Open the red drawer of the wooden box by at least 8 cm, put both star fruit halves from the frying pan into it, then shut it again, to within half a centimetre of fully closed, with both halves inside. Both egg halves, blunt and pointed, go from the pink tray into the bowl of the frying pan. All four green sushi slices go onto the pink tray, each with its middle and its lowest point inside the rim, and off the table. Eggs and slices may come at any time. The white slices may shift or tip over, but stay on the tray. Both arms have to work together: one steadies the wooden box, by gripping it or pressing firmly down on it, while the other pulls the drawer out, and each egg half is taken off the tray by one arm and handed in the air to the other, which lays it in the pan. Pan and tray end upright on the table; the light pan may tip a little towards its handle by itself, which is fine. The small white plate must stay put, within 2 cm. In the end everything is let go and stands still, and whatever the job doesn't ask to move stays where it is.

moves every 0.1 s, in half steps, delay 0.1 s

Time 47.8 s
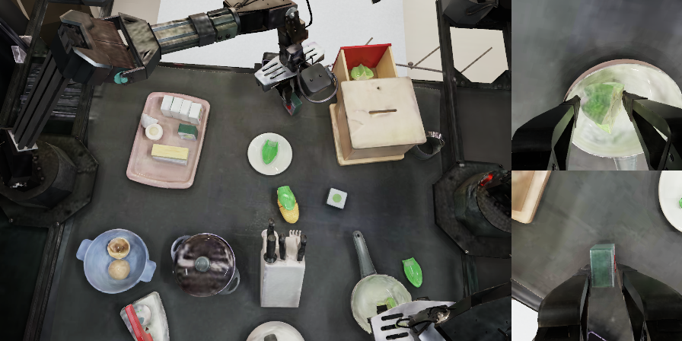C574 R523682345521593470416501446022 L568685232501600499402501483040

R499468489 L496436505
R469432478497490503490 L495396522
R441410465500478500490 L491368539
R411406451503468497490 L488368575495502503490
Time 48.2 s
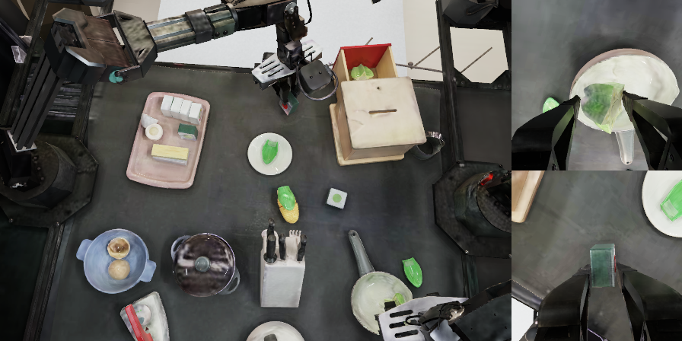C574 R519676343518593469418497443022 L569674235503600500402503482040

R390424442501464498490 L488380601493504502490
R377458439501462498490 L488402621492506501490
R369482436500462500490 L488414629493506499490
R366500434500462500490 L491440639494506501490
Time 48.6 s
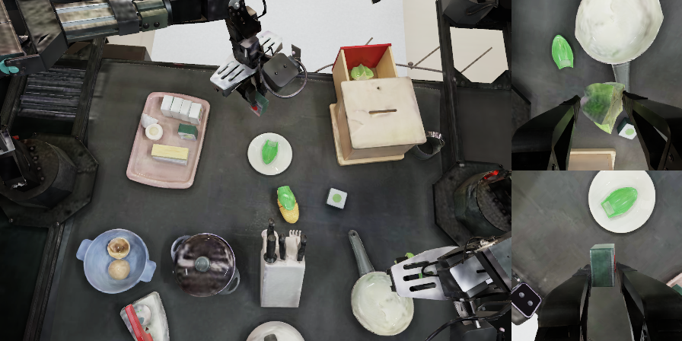C574 R500663334526593475432499426022 L567655254502600496402502482040

R366506431499464502490 L492460645494506501490
R366510434499464502490 L493478649494508501490
R365512435499464502490 L495490650494508498490
R365514435500462503490 L495494650494508498490
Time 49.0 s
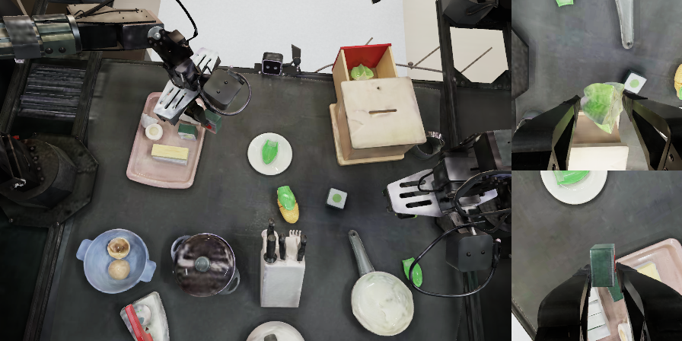C574 R476661323533593482452500412022 L566649281502600493401500484040

R365516435499464504490 L492494653494506498490
R365522438499466504490 L490492653493506499490
R367530439498466506490 L491494655493506499490
R406552458499476507490 L490494653493506499490
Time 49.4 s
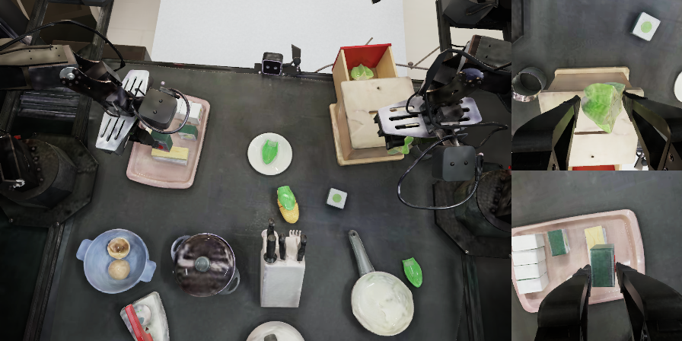C574 R452661312538592491475501403022 L566648308502599489401500486040

R443572475499488507490 L490494656496506499490
R473560492499496507490 L490494656496504499490
R488536496499498507490 L492494657494504498490
R494520498499500507490 L492520647496504499490
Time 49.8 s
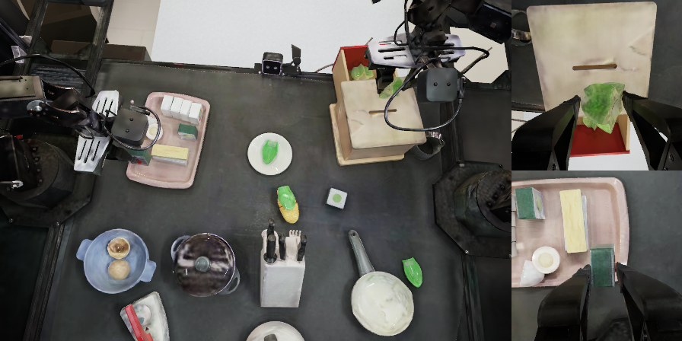C574 R442668307538592495484501401022 L564648336502599485401500489040

R494518498499500507490 L493548636496504499490
R496518499498500509490 L493566592
R497518497498500509490 L494574552
R497518497498500509490 L492544522
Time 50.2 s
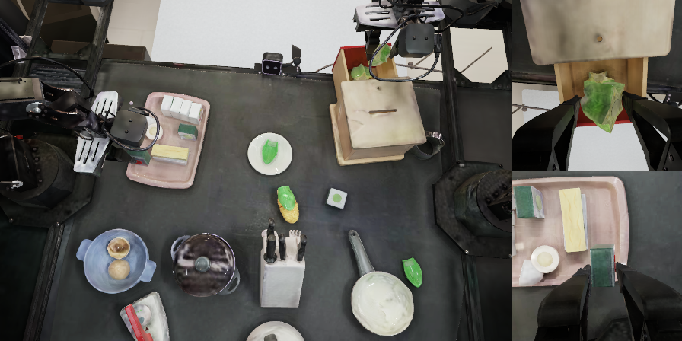C574 R442668307539592495484501401022 L564657357502598483400500491040

R497518497498502509490 L495520506
R496518499499502507490 L497504500
R497516500499500507490
R497516500499500507490
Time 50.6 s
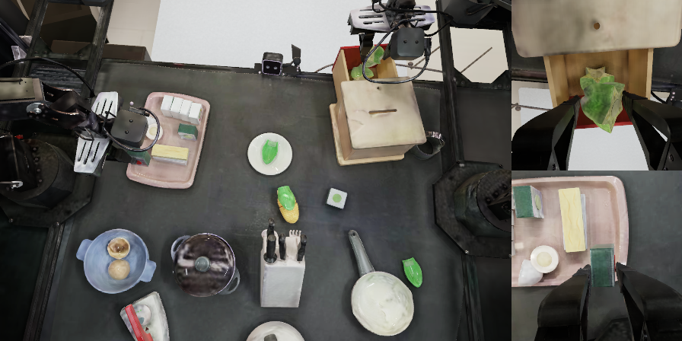C574 R442668307539592495484502401022 L563662358501599483400500491040

R498516499498500509490
R497516497498500509490
R496516499498500509490
R498516499498502506490
R497516500498502506490
R497516500499500507490
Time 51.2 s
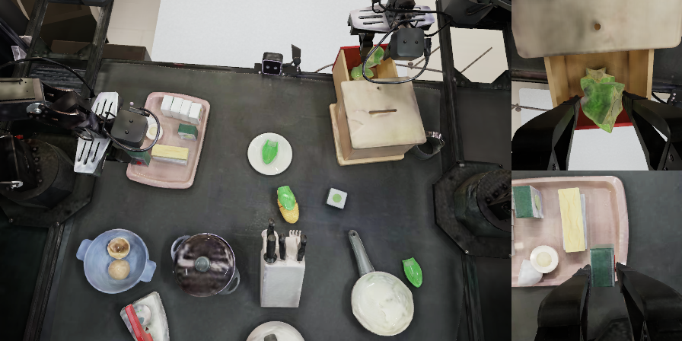C574 R442668307539592495483501401022 L563662358502599483400500491040

R496516499498500509490
R496516499498500509490
R497516500499500507490
R497516500499500507490
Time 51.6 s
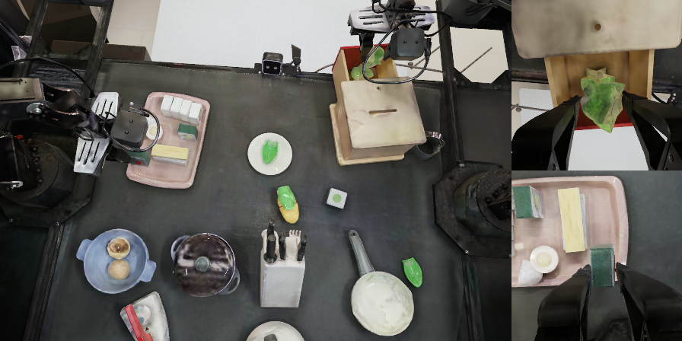C574 R442668307538592495483502401022 L563662358502598483400500491040

R497516500499500507490
R496516499498500509490
R496516499497500507490
R497518500499520507490 L498524496504500501490
R496520499499542507490 L499552492507500501490
R496520502498564509490 L501572480507500501490
R497520503497576507490 L504578473507500501490
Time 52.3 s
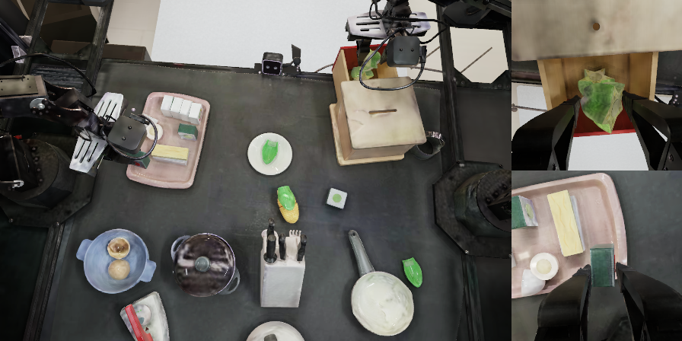C574 R441669307536593489464503407022 L563667358501599486400500490040

R500518503497586507490 L507568472
R500516503495590506490 L507558475
R499518502495592509490 L504544475
R497520503495592509490 L510524488
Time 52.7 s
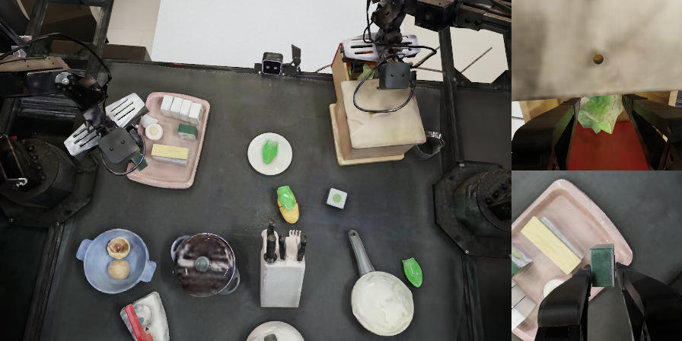C574 R441671307524593472419503441021 L562676355500599489401499489040

R497522503497594507490 L508510493497504497514
R495526503497594507490 L508508493497504497507
R496538502497578507490 L505484507497504497505
R496550499498562509490 L502456520
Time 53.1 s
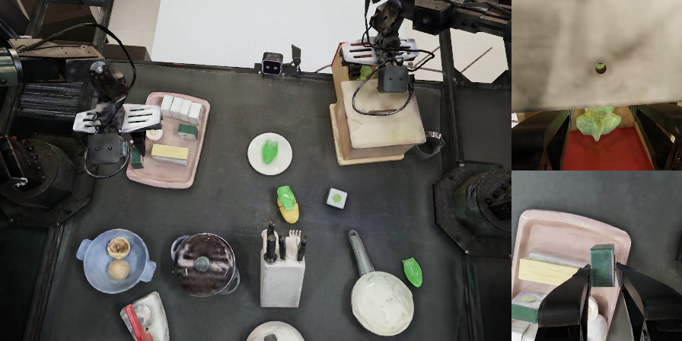C574 R441674309504593464400502495021 L563677354501599489401499489048

R496556499498536509490 L503412528
R497558497499516507490 L507380529501504498500
R495544496497504507490 L505400573509504495500
R489528494497502507490 L500434618515502491500
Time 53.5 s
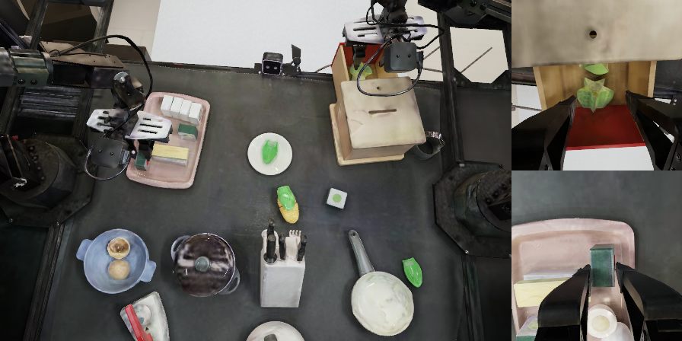C574 R442680309496594465401502515021 L562664359502599488401501489048

R488518493497502507514 L501498611510504490500
R486516492497502507512 L505542586503504490500
R488516493497502507510 L505572545496502492500
R486516492495502509500 L506582518494502495500
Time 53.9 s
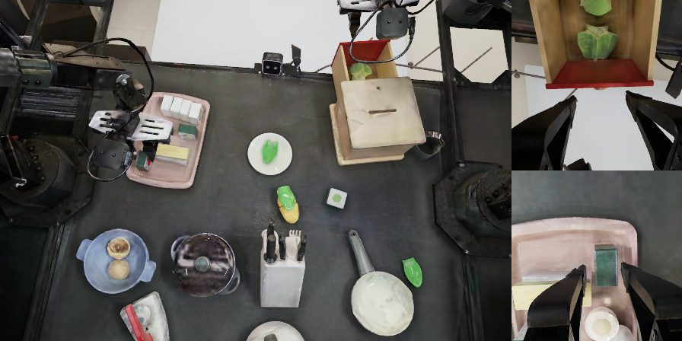C574 R442681309497594465401502515032 L561666375509599492401508490048

R488480493495502509507 L508576493487504500500
R488446493497502507507 L511572470480504502500
R503422525514470508512 L516544441468504505500
R514420553528440513509 L517520419458504510500
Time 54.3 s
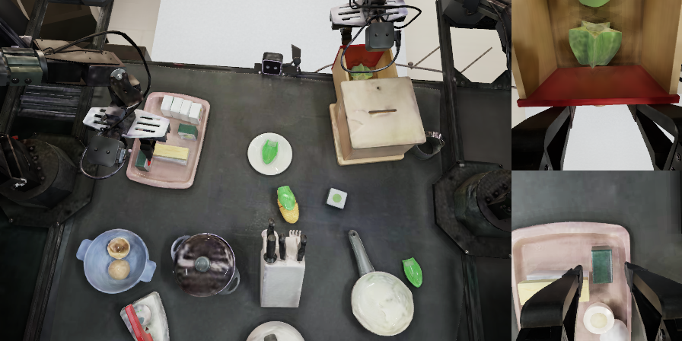C574 R441675309496594465401501513040 L561676373508598484401507490048

R522436574538420513512 L516506403451504507500
R526450583544416512508 L516498400451504504500
R523492567535434510507 L515494412463502501500
R520528549527456508500 L513494423474502500500
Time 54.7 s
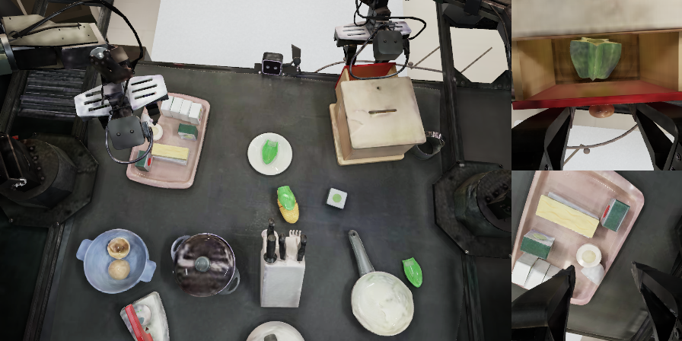C574 R444663321502599488407498463054 L563678357505591458401500490048

R512534527515478507500 L512492438487502500500
R504524511505492507500 L507490444
R497520500499500507500 L502490463
R496520499498500509500 L499492479
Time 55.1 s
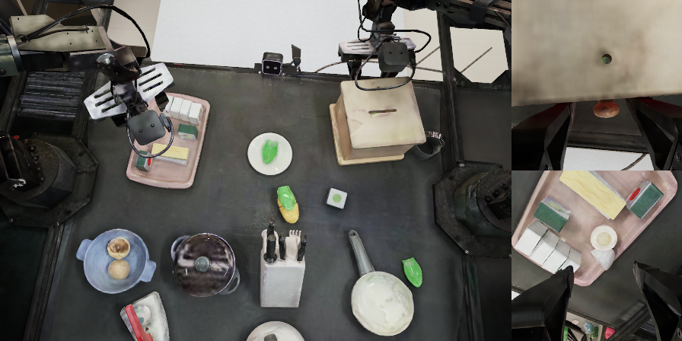C574 R447664326504600498413502450056 L564679347505587451400500490048

R496518499498500509500 L497470516507500501500
R497518497497500507500 L496446543513500500500
R497518497498500506500 L496418550520502501500
R497518497498500506500 L496404546526504503500
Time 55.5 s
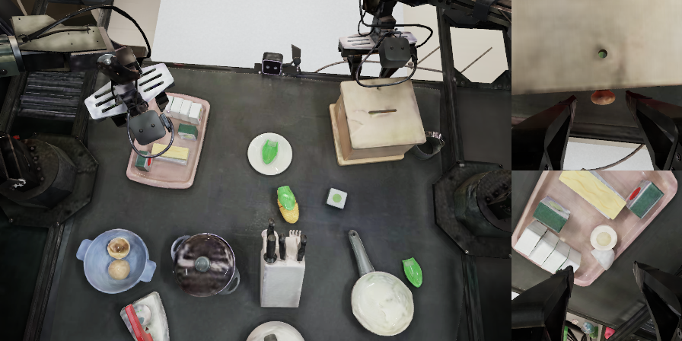C574 R447665327503600498413502450056 L564674351505589454401500489048

R497518497497500507500 L500428528519502505500
R497516497497500507500 L502458514510502503500
R494518498498500509500 L503482505
R497516497498500506500 L503486503
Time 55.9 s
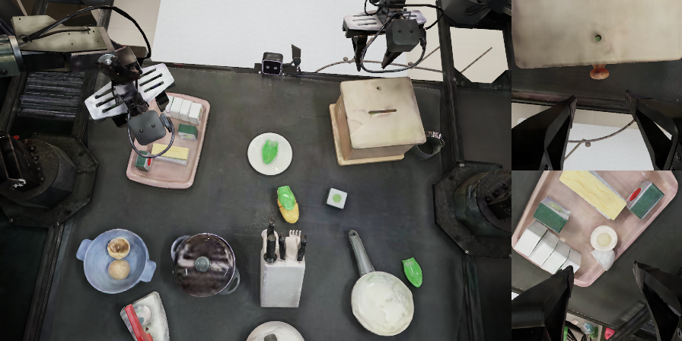C574 R447665326503600498413502450056 L563666355504592462401500489048

R497516500498500506500 L503488503
R496516499498500506500 L503488503
R497516497498500506500 L503486503
R497516497498500506500 L503486503
R495516496498500509500 L503486503
R495516496499500507500 L503486503
R496516499498500506500 L503486503
R497516497498502506500 L503492503
R494516498497500507500 L502496501
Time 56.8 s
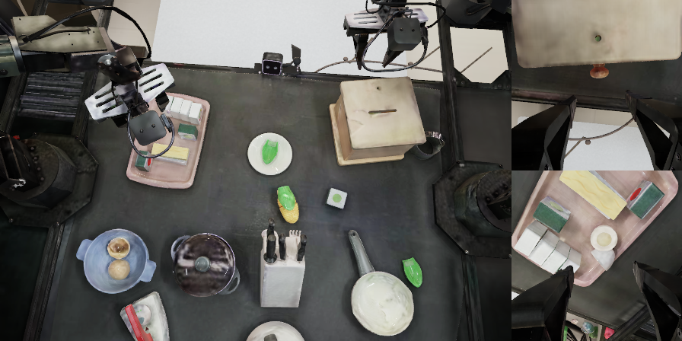C574 R447665326503600498414502450056 L563664356504593463401500489048

R495516496497500507500
R497516497498500506500
R493544497498502506500 L499466489503502500500
R488570493498502506500 L498436478506502499500
R486594492498502509500 L470420448535512505504
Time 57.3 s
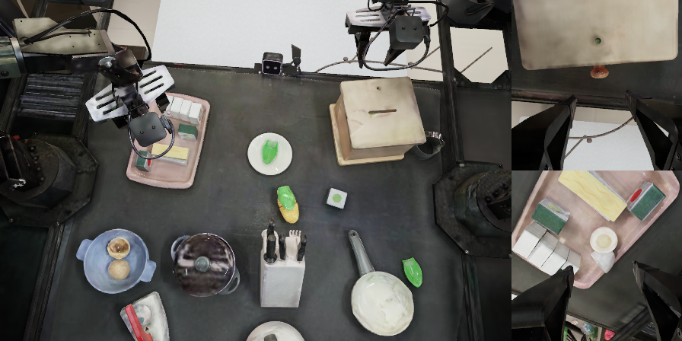C574 R446669326504600498414503450056 L564659354503593464400501492048

R486608492498502509500 L440420421562520509500
R488600493497502507500 L417438392576522530506
R491586492498500506500 L415454383576520546505
R491556492497502507500 L409474393563516569506
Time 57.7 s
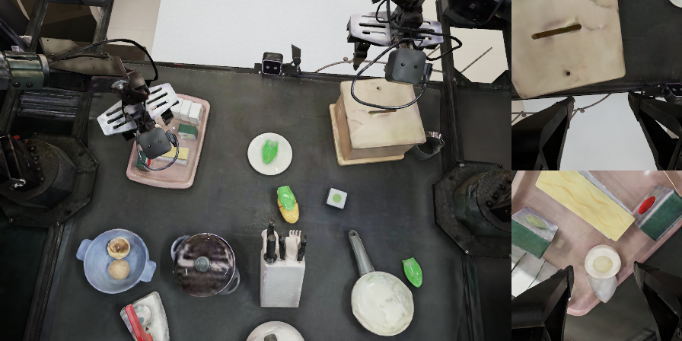C574 R446682326504600498414502450056 L554646341490600500401490506053

R491534492497502507500 L399486399549508583500
R491522492497502507460 L378504415530500593500
R489520494499502507460 L367516426519492595500
R489518494499502507471 L410520456508492563500
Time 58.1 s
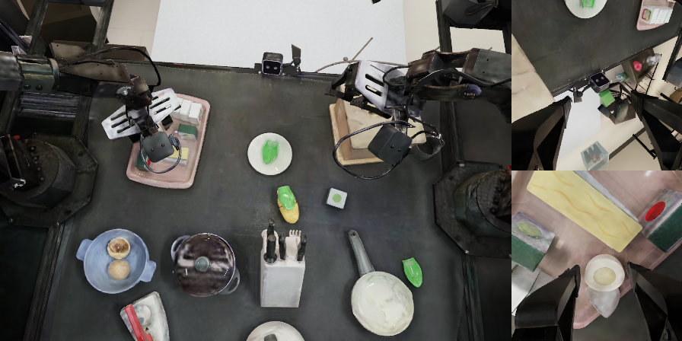C574 R446685326504600498414502450039 L535642325444577529420440504058

R489518494497502507480 L424514454501490562505
R489518494497502507480 L423516449495490570505
R489518494497500507480 L441512458496492553500
R491518492497500507490 L463504444494484552500
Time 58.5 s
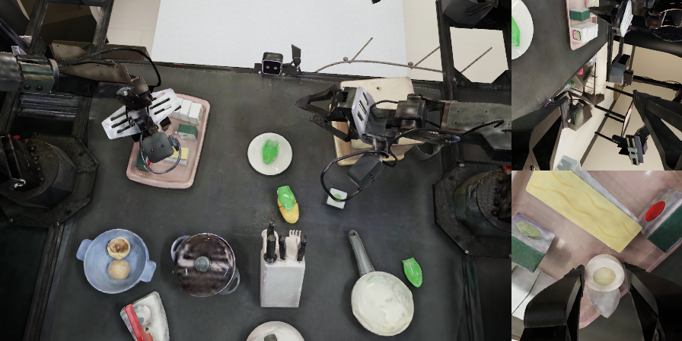C574 R446685326504600499413503450035 L520641318415545529453412500062

R491518492497500507490 L474498433491484562500
R491486492497502507490 L474516443490486554500
R489456494497500507490 L474542462492492535500
R518416491500486490490 L485544483494496513500
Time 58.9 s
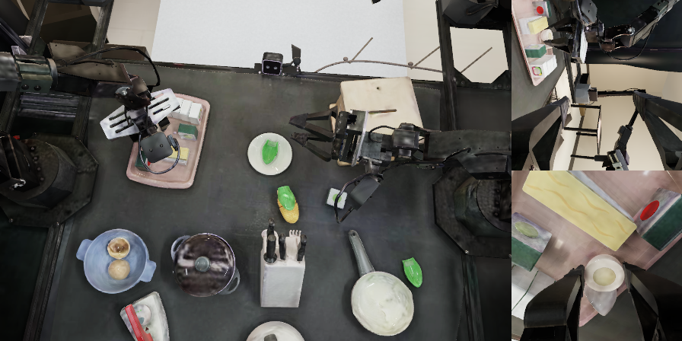C574 R445683325503600498413501450035 L515639309403515521485401500062

R547392486502474476490 L495532491
R584394478504458457490 L499524494
R609406472504450444490 L502524494
R636438471497450431490 L502524494
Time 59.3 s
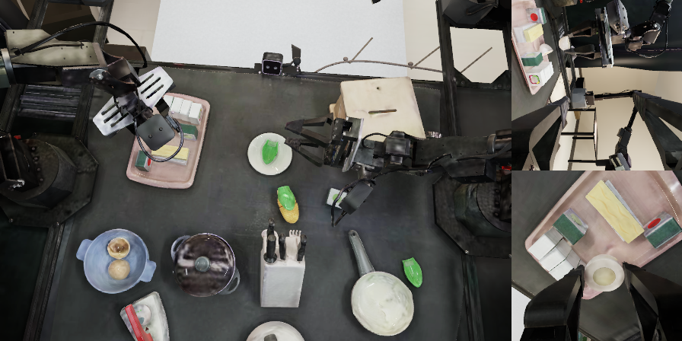C574 R454665323522598503428518433035 L513641308402510520490400501062

R651464472492454424490 L499522494
R647480470481458421490 L499522494
R638490462474464420490 L501522496
R618482459466468421490 L499520494
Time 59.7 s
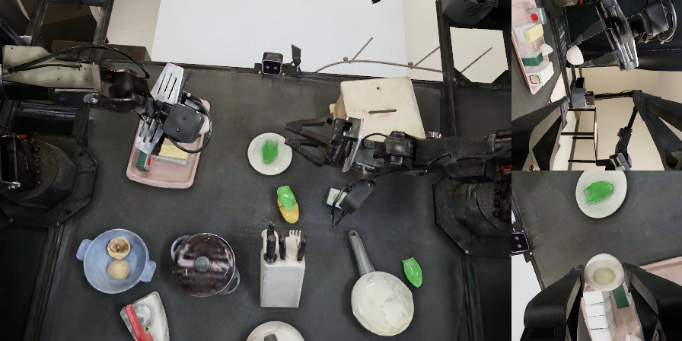C574 R480655317565576509466540415035 L513641308402510520490400501062

R589480466469472434490 L501522496
R558490472472484455490 L501522496
R546484465468492454490 L501522496
R548470454465496444490 L501522496
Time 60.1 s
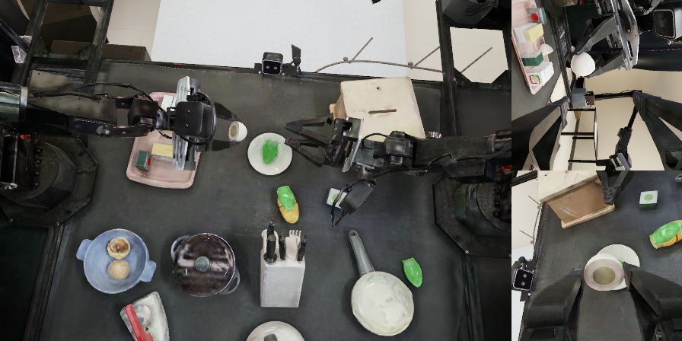C574 R495648312588546511497528404035 L513641308402510520490400501062

R543466453460498437490 L501522496
R535470459458500438490 L501514496
R531506494473502463490 L501510496
R529538518490502487490 L500504497
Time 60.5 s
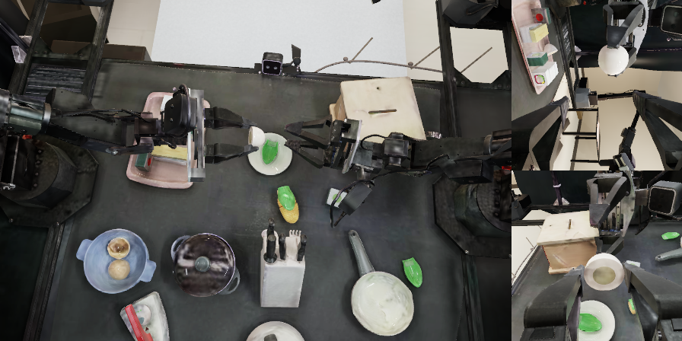C574 R503640305599511506506502400035 L513643308403511520489401502062

R519544521 L500504497
R511530512 L500504497
R510516498 L500504497
R508512496 L500504497
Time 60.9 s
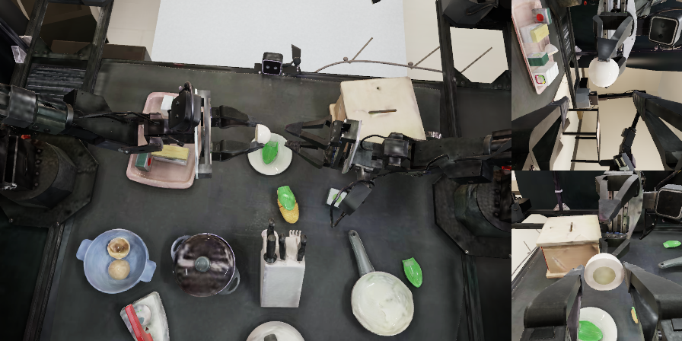C574 R505643308599508507507500400035 L513643308403511520489401502062

R507514498 L500502497
R507514498 L500502497
R507514498 L500502497
R507514498
R507514498
R506512499
R506510499
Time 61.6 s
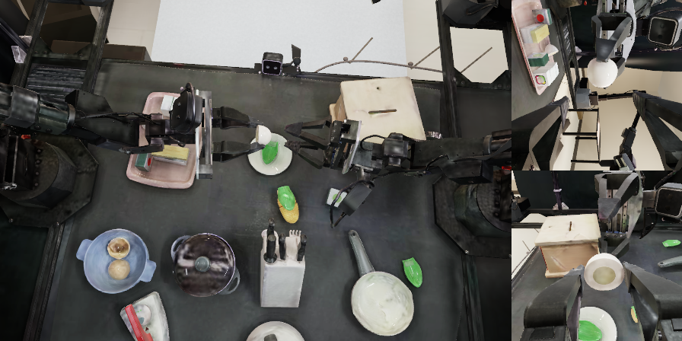C574 R505644308599508506506500400035 L513644308403511519489401502062

R506510499
R506508499
R504508498
R504508498
R504508498
R504508498
R504508498
R504506498
R504506498
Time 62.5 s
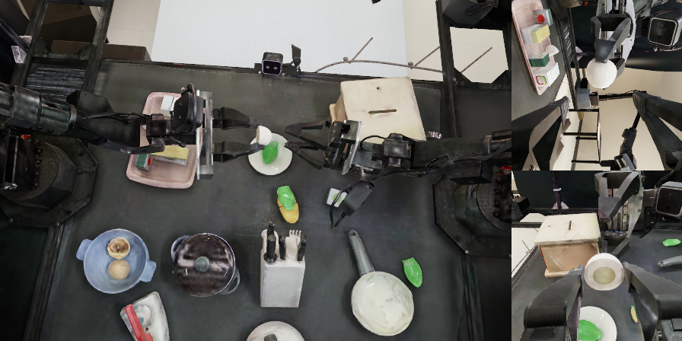C574 R505644308599509506506500400035 L513644307403511519489401502062

R503506500
R503506500
R503504500
R503506500
R503506500
R503506500
R503506500
R503506500
R503504500
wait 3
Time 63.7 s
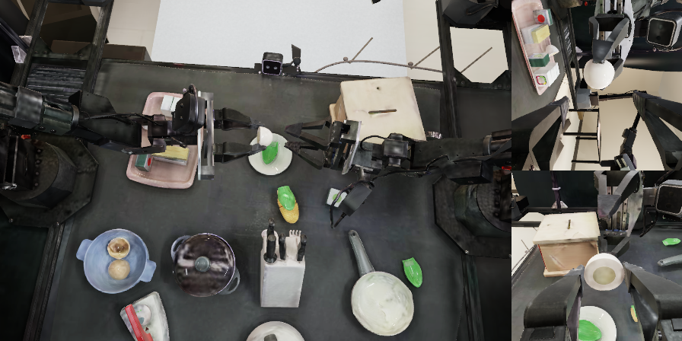C574 R506645308599509506506500400035 L513644307403511519489401502062

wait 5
L472504500
L442504499
L426502500
L424498505
L450494508
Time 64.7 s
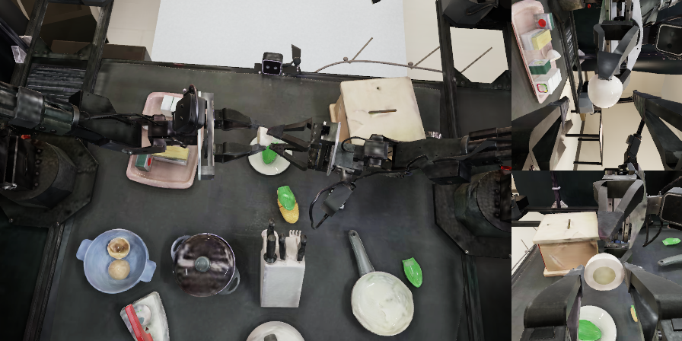C574 R506645308599509506506500400035 L505646308403513519488401503062

L475492506
L490490502503500503460
L493490502503500503460
L494488501503500503462
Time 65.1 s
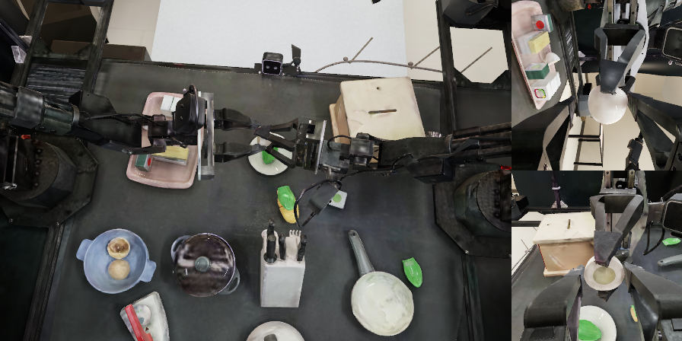C574 R506645308599509506506500400035 L501646308403512519488401503042

R500496500 L496494499502500501476
R500496500 L497494500502500501476
R500496500 L497494500502500501476
R500496500 L497494500
R500496500 L497494500
R500496500501500498522 L497494500
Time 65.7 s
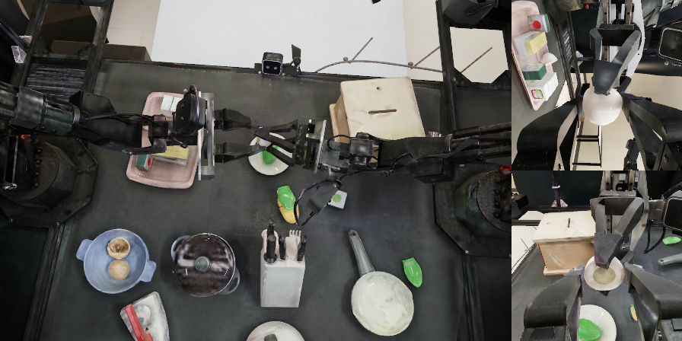C574 R506645308599509506506500400035 L501646308403512519489401503035

R500496500501500498522 L497494500
R500496500500500500517 L497494500
L497494500
L497494500
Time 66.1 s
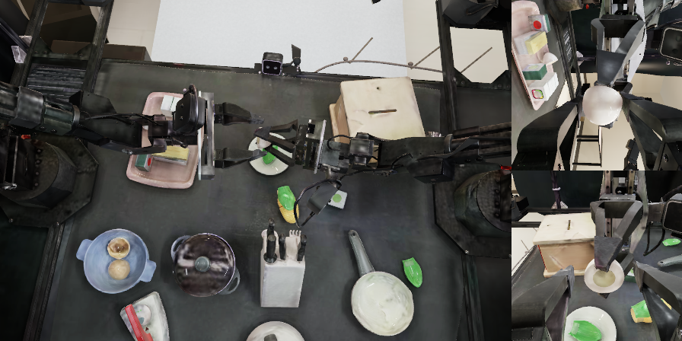C574 R506645308599508506506500400055 L501646308403512519488401503035

L497494500
L496494499
L497496500
L498496499
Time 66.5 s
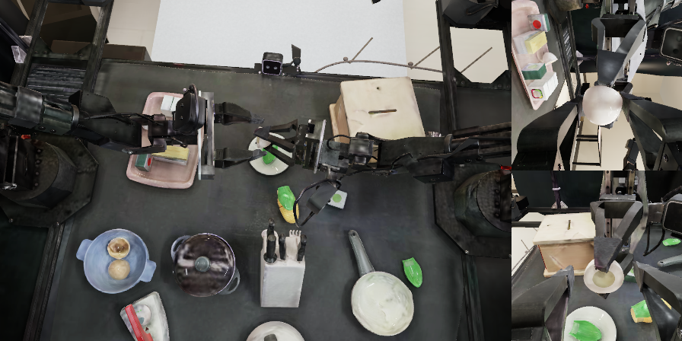C574 R506645308599509506506500400056 L500646308403512519488401502035

R468498498 L498496499
R436496497 L498496499
R425538532489488527500 L525496492499500494490
R429578569477474551500 L552494483499500489490
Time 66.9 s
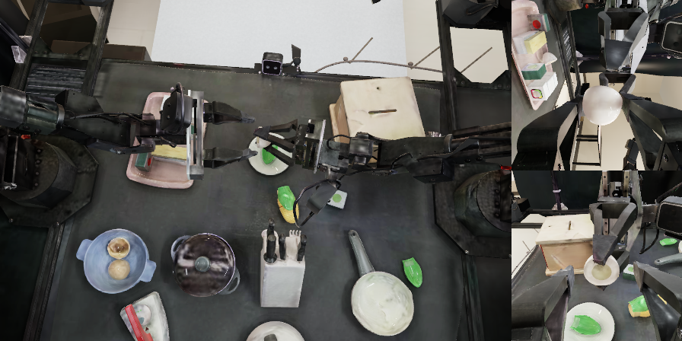C574 R499644309599511507507498400056 L501646308403513519487401503035

R432608594466462571500 L563512466494496457490
R431614599460456578500 L559534452490492430490
R419600589457452579500 L575542442488492413490
R442558553470468550500 L559520458490492438490
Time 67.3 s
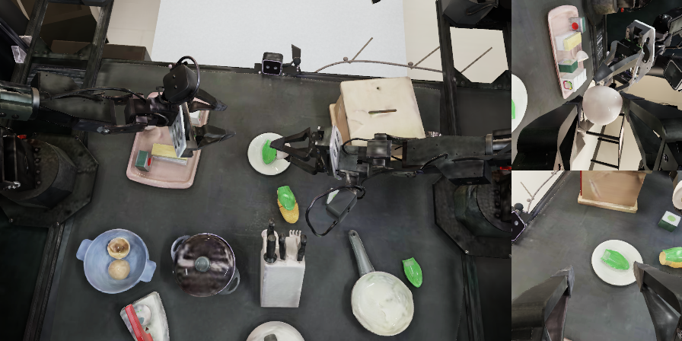C574 R488660324584551522532488406056 L510650302410540516460409506035

R434550547468466549500 L575512458490492438490
R406546540462458560500 L601504448490488433490
R371544545455448575500 L628496433489486424490
R355518527453444575500 L630492415494482431490
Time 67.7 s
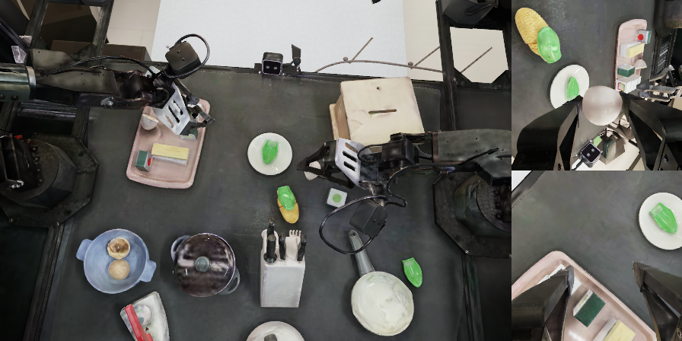C574 R473669332554581524560484421056 L526653293434575507426434507035

R347500508448442574500 L625494408497482436490
R368484492456452562500 L602504389501476447490
R390476484463460552500 L581514377504474457490
R437482486478478531500 L564524366507472462490
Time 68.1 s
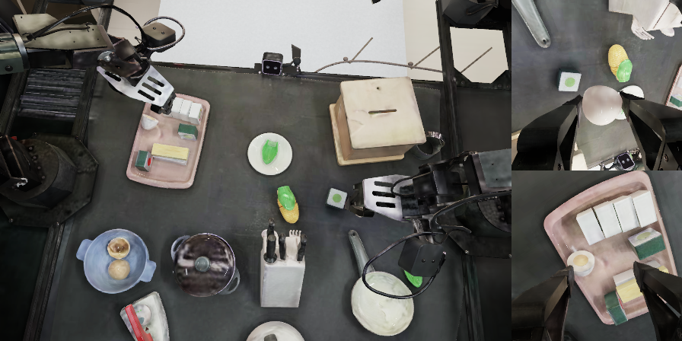C574 R448668334509599509586497449056 L546653275465594499406465497035

R473492492489490514500 L557530366508472465490
R494500498 L555532365506470464490
L552532365506472464490
L549552375505476468490
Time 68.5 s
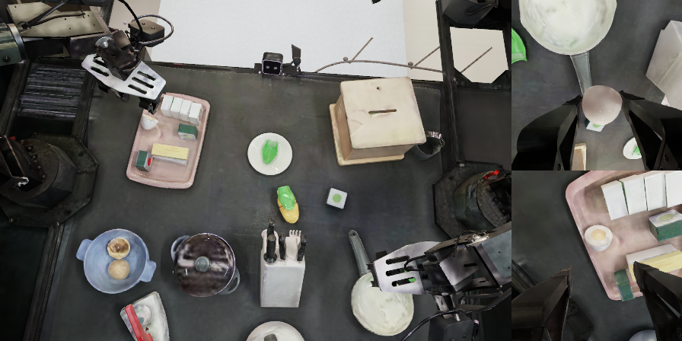C574 R443666333500600503589501455056 L556658250487599498403486479035

L545570387504478473490
L529578426503488484490
L514578460501496493490
L506550487
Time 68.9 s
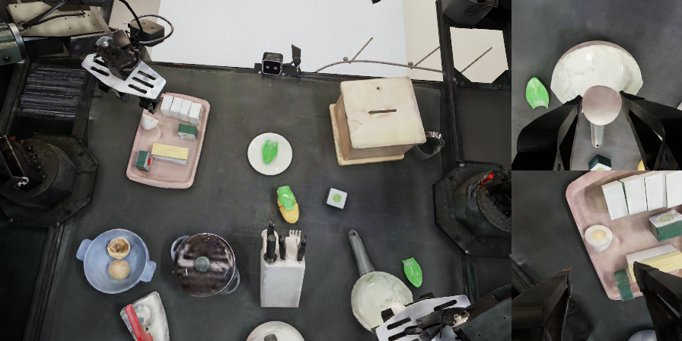C574 R443666333500600503590501456056 L563669232500600499406500467035

L504528501
L506510505
L506506505
L508506506
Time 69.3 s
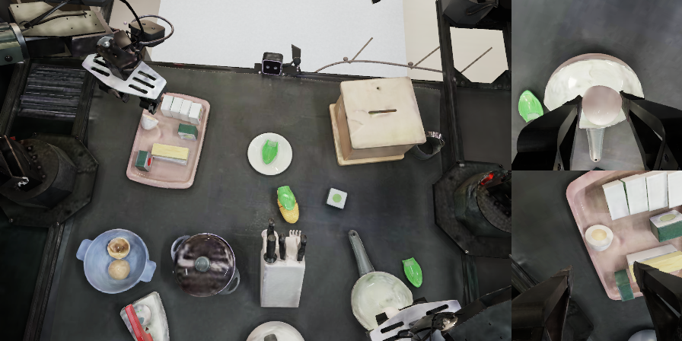C574 R443666333499600502590502456056 L563674231500600499405500468035

L508506506
L508506506
L508506506
L508506506
L506506505
L503504503
hold
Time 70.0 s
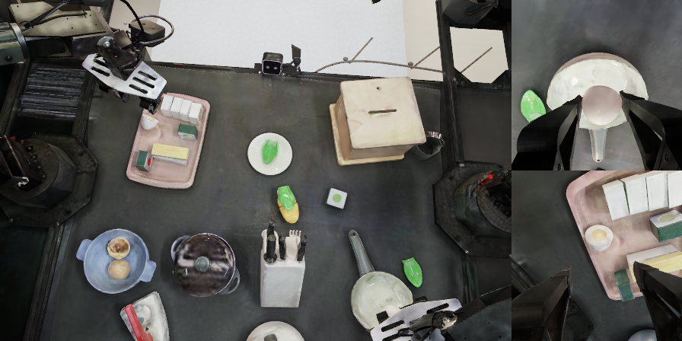C574 R443666333499600502590502456056 L563674232501600499405501468035

hold
R493524492519504489500 L500520503
R487550487536510480500 L499538504
R487580484540516479500 L498552506
R490596487538516482500 L497556507
